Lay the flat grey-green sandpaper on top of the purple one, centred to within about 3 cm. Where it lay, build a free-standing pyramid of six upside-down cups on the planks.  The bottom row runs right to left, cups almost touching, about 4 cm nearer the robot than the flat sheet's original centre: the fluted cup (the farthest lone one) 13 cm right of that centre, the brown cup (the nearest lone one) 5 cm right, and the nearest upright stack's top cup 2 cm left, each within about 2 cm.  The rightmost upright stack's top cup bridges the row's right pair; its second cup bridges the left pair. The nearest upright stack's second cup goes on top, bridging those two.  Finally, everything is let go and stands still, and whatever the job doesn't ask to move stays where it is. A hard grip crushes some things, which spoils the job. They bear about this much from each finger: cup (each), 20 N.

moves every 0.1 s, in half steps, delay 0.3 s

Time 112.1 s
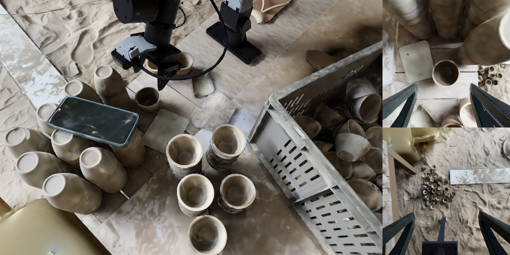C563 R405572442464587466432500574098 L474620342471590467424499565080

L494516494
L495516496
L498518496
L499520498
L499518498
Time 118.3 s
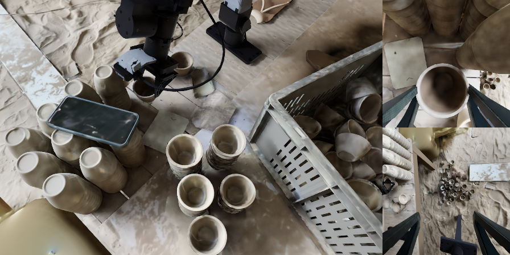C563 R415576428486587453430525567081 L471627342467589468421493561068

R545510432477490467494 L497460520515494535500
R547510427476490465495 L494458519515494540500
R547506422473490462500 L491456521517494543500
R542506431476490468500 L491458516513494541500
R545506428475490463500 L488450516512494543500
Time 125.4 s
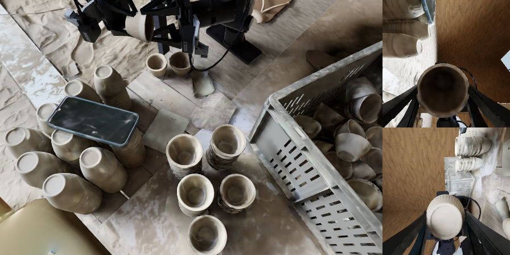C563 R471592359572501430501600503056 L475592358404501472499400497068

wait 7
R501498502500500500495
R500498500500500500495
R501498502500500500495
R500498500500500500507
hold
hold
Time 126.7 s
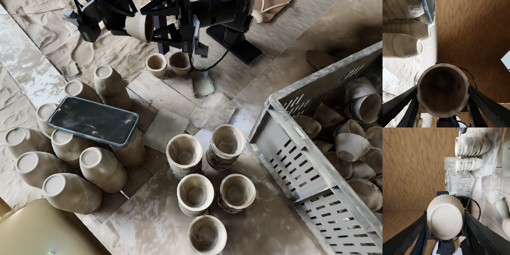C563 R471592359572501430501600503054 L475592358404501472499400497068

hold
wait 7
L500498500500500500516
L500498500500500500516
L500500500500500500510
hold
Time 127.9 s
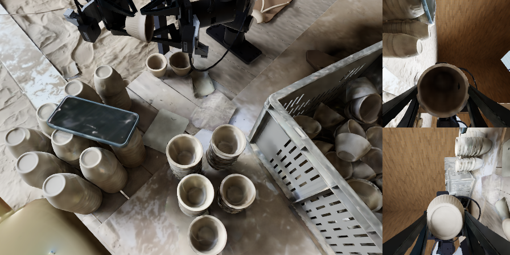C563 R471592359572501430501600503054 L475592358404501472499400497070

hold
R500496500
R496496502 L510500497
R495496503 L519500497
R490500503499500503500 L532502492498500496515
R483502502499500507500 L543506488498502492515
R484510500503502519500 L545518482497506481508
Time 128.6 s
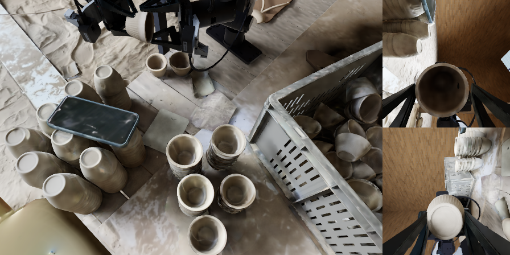C563 R471592359572501430501600503054 L475592358404501473499400497083

R483512498505502527500 L540522481494510472500
R484520495508504539500 L527520478488514461500
R485532494511506546500 L519530476487516455500
R487550493517506552500 L516544475488516449500
R491562496521506555500 L519554476488514445500
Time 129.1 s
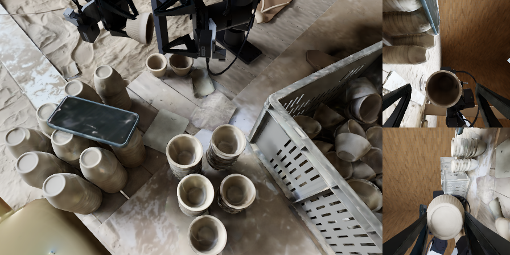C563 R471593358572508431492600504054 L484593353405508469491400501097

R495568498523506556500 L522554477486514444500
R501568502523504556500 L525552475485512442500
R498568501523504556500 L529552470483510443500
R493566499522506557500 L530552468485508442500
R489566497522506557500 L530550468485508442500
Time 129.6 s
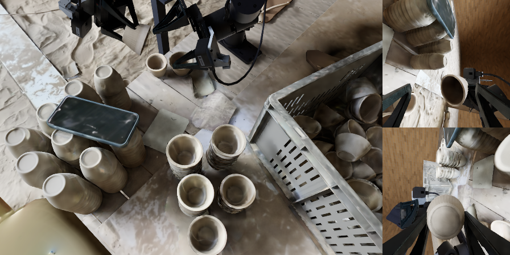C563 R469597355562534429462592510054 L486599345409534475462408511097

R488570495523508556500 L531546465484508441500
R485574494524508557500 L531544465484508441500
R485578492524508557500 L530544463485508440500
R481580494526508556500 L532544462485508440500
R480576493524510557500 L533542459485508440500
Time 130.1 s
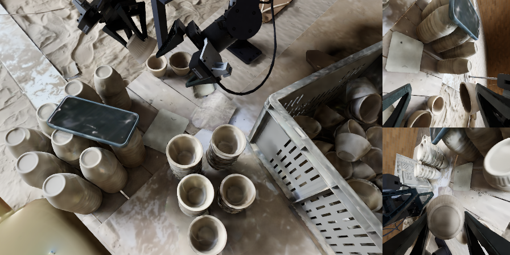C563 R470603354544558432433572518054 L490606337424559474435427523097

R478570494523510558500 L535540460484506441500
R478568494523510558500 L536540458484506441500
R478566494522510557500 L538538457484506441500
R476566493523512558500 L539536454485506440500
R475570496521512555500 L536530458486504444500
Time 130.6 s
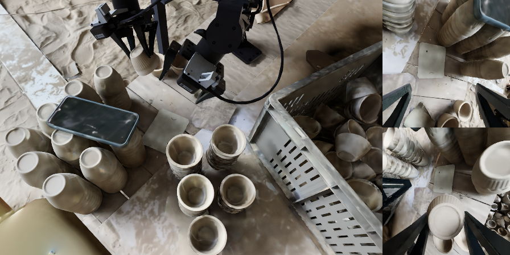C563 R471611352519576438413543525054 L494614329446579471417456534097

R475572496521512550500 L535526460486504449500
R473574501517510539500 L529518470489502458500
R473570501513510527500 L525510475493500470500
R476562502509508520500 L518504479493500479500
R480554502508506514500 L514500483494500485500
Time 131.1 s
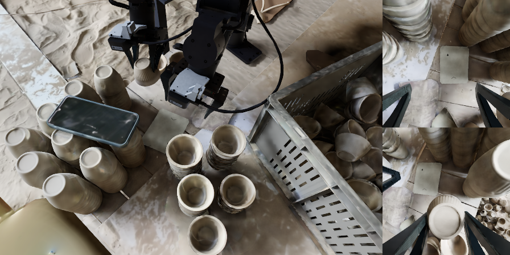C563 R471620350493583445405511529054 L498621322471589465410487541097

R489558504507506510500 L508498489497500490500
R491560505507504505500 L505498493499500494500
R492562507507504505500 L505498493
R491562505506504503500 L503498494
R493560504506504503500 L503498494
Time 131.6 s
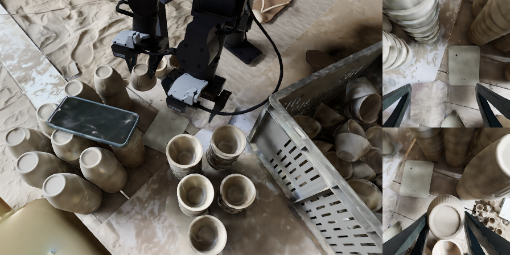C563 R468624350484583446405502531054 L500622320480591463409497542097

R493556504506504503500 L503498496
R493554504506504503500
R494550506508504502500
R492548507508504502500 L502502504
R493546508508504502500 L502502504
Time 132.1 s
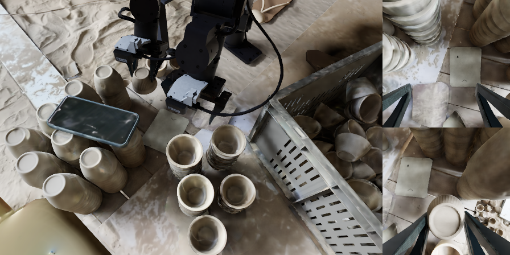C563 R468627350484583446405502531054 L500622319481590462409499542097

R493544508508504502500
R493544508508504502500
R493544508508504502500
R493540508508504502500
R494524506505504502500
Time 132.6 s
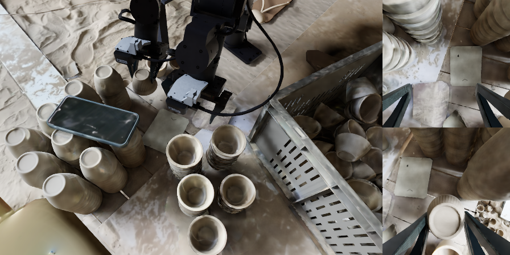C563 R468628350484582446405502531054 L500622319482591463409499542097

R496506502
R497496499
R499496498
R500496500
R500496500
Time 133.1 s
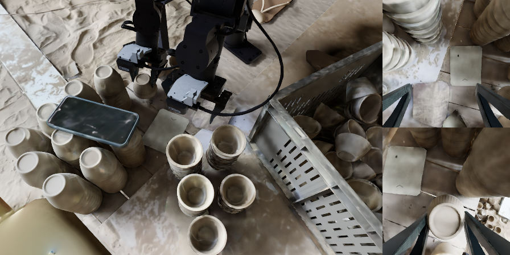C563 R468634351482585450405499532054 L500622319482591463409499542097

R500496500
R500496500
hold
R500496500
hold
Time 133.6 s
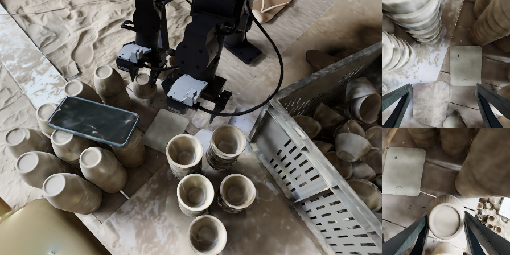C563 R467634351482584450406499533054 L500622319482591463409499542097

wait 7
R502500499
R503502501
R503510501
R504516503
R506522503
R508522502
R509520500
R508516498
R505512497
R504512498
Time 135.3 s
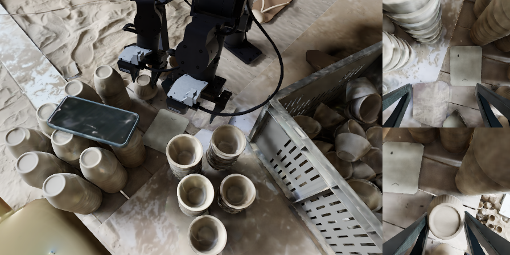C563 R468637352482585450406499533054 L500622319482591463409499542097

R504512498
R503512501
R503512501501500502514
R503512501501500502507
R503512501
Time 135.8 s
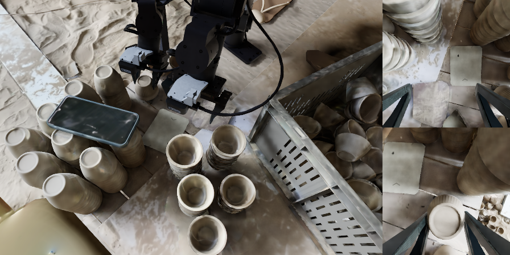C563 R468637352482584449406500533054 L500622319482591463409499542097

R502512504
R500512504
R500512504
R499510503
R501502506
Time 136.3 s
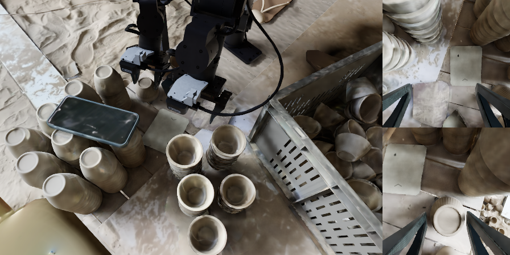C563 R468637351482583448405500533061 L500622319482591463409499542097

R502492508
R503470514501500497508
R503454519501500497508
R498434526499498489505
R494412526494498481500
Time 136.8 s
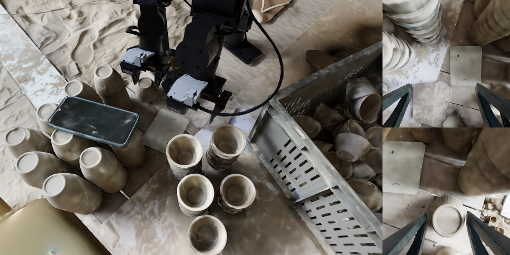C563 R469638352481584449406499533063 L500622319482591463409499542097

R486406524487496468500 L489504504
R476412522486496458500 L477510508
R467430523487496450500 L453522519
R472438520486494444500 L437536527
R492448514488492457500 L454538525502494499500
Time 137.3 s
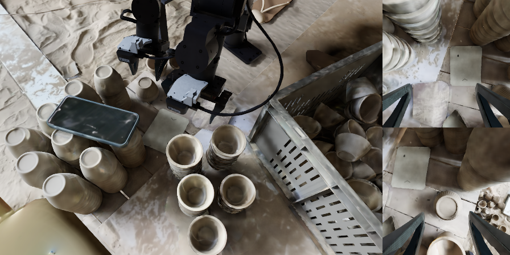C563 R468630355489584447405507532068 L500622319481591463410499543097

R499440510482490455500 L466558525505490497500
R497430506479490452500 L469570523504488498500
R499434507481492460500 L478562519504490498500
R485426506477494458500 L484568518504492498500
R488422507476492452500 L497568506500490500500
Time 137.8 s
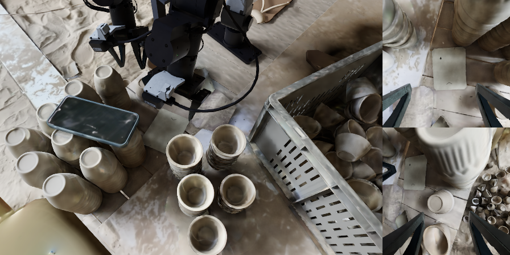C563 R461625359509583444411532533068 L488626323479590462411499546097

R483418511475490445500 L502570504500492500500
R477412512473490442500 L506568506502492499500
R483410514470490441500 L504542503
R488408516470488441500 L503524501
R490404515470486441500 L505516504
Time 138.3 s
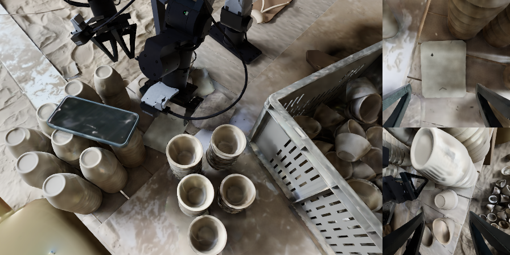C563 R455620361529573438424557531068 L485637325481591463410499545097

R486402517469486439500 L507518508
R484404518469486439500 L508520511503496496500
R483408518470486441500 L509520513504496495500
R482416521472486440500 L509520513504496495500
R484426520474486444500 L507514508
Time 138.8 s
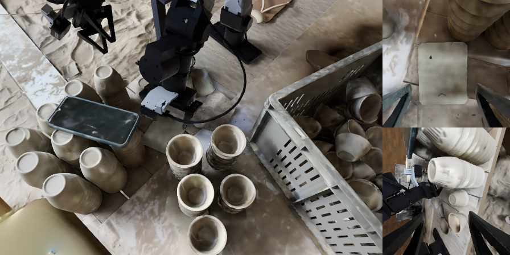C563 R448610363550551431449582524068 L485639324480590461410499544097

R489442517480486454500 L505508504
R490446515482488462500
R492446514483488468500
R490450515483490473500
R487454514483490477500
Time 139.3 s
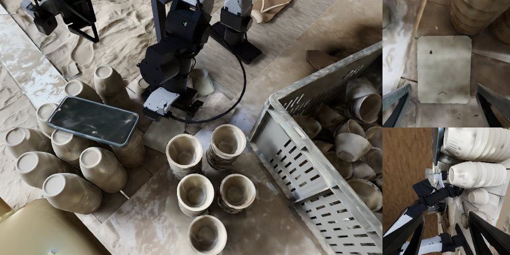C563 R443601365563525426478596514068 L486641325482591462409500542097

R489460513486490483500
R489462513485490485500
R488462516485492485500
R488464516488492486500
R490468515488492491500
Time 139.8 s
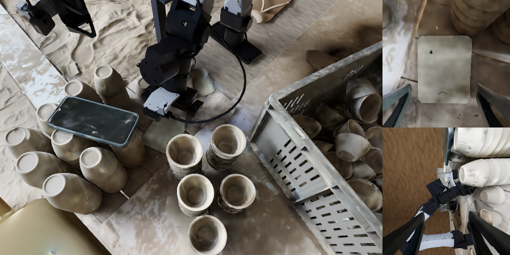C563 R441597365566511426494599509068 L486641325482591462409500542097

R492468514488492495500
R496474514490494499500
R496480514492494502500
R495484512493496504500
R495488512495496503500
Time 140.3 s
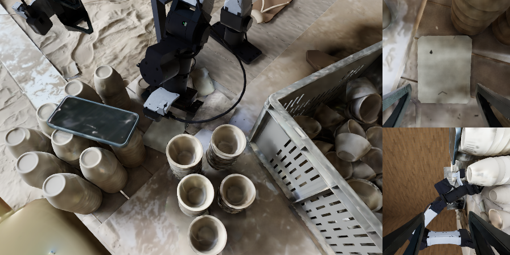C563 R439594365568502427503600505068 L486641325482591462409500542097

R496490509495498503500
R498492505
R502496504
hold
hold
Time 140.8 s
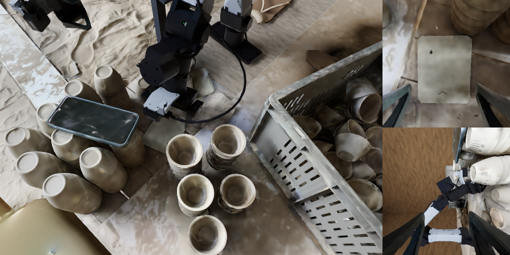C563 R439592367569500428502600502068 L486641325482591462409500542097

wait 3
L501506502
L499512503
L499516503
L497518499
L495510496
L494504494
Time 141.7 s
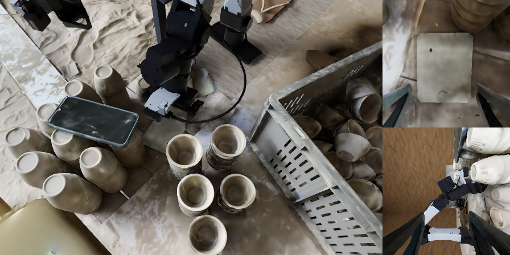C563 R439592367569500428502600502068 L486643326483591463409500542097

L494498494
L496498493
L497498495
L497498495
L498498496
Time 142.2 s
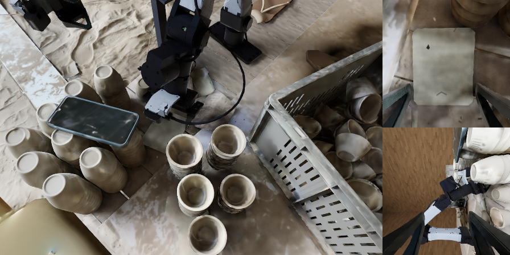C563 R439592367569500428502600502068 L486645327483591463409500542097

L498502496
L499508498
L500514500
L501518502
L500514500
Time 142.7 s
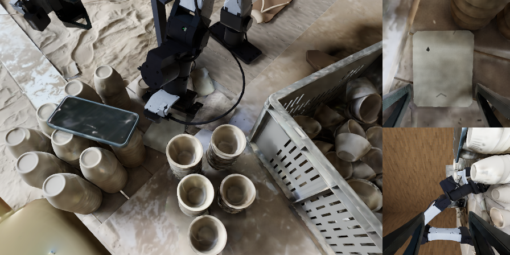C563 R439592367569500428502600502068 L486645326482591462409500542097

L500510500
L502512504
L503512505
L504512507
L505512509
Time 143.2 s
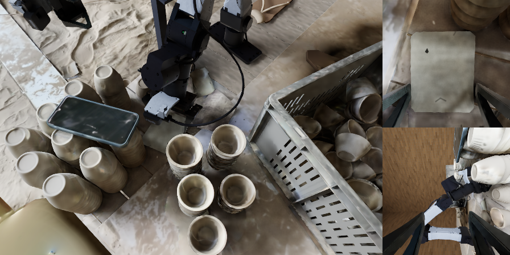C563 R439592367569500428502600502068 L485646325481590461409500542097

L505512509
L505512509
L505512509
L505512509
L506510511
L506510511505500497495
L506510511505500497495
L506510511505500497494
L506510511505500497494
L506510511505500497494
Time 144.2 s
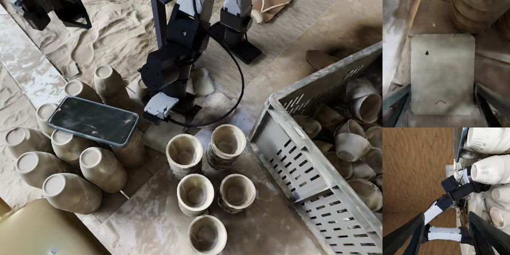C563 R439592367569500428502600502068 L485646325481590460409500542094

L506510511505500497495
L506510511505500497507
L506502511
L505496509
L505480509
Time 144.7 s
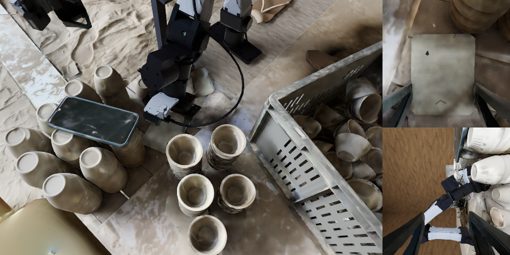C563 R439592367569500428502600502068 L485646325481589460409500542092

L505462509
L505448509
L503432505
L498428496
L491428487492502507500
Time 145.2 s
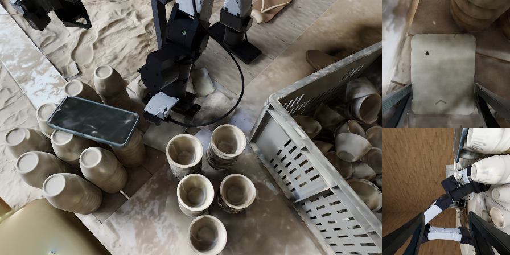C563 R439592367569500428502600502068 L486646326483591462409500542092

L484434479487502509500
L481438474486502512500
L480440472483502511500
L478440469483502511500
L477440467482500512500
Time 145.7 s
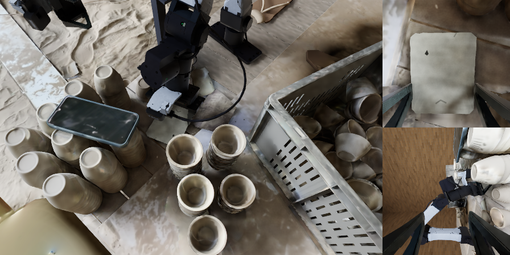C563 R439592367569500428502600502068 L488644330487594469409502542092

L476438465482500512500
L481446469483500511500
L487466480489500508500
L495490491
hold
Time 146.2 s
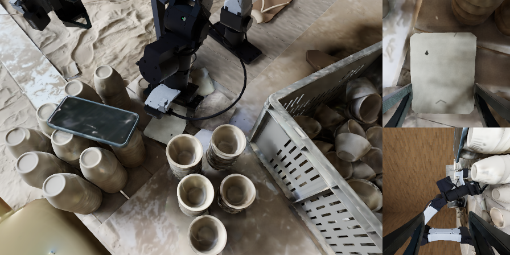C563 R439592367569500428502600502068 L487639328485593466409500542092

hold
hold
L500504500
L501504502
L502506504
